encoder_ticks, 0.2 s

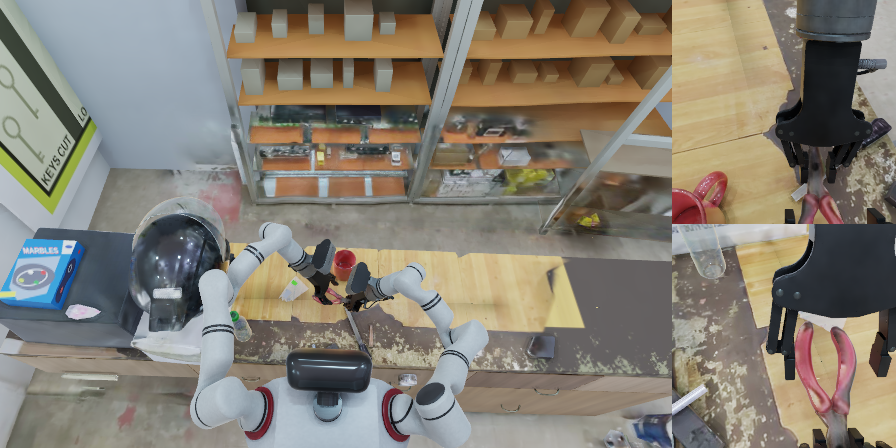R joints 48 93 -100 -89 -110 -88 152, 373 -54 113, 13 48 -87, 96 -26 0, 22. L joints 98 84 -45 42 61 80 -104, 387 3 153, -12 -49 -86, -97 26 -1, 62. Camera -138 -9 1342, 55 0 -83, 2 -100 1
2599,3108,914,1033,794,1052,3781,22,3165,3002,1531,2528,2747,2960,859,62

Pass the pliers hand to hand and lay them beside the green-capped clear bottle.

2598,3109,913,1033,795,1051,3781,0,3167,3013,1533,2529,2753,2949,858,63
